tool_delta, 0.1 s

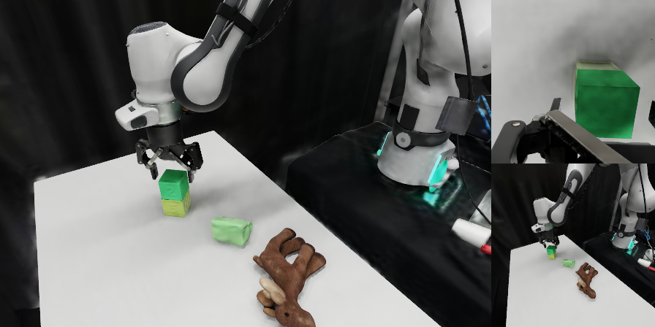R -179 438 581, 1 100 0, 99 0 -16, 85. Camera 537, 0 56 83, 100 1 0

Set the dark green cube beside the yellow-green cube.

R500500506500500500460
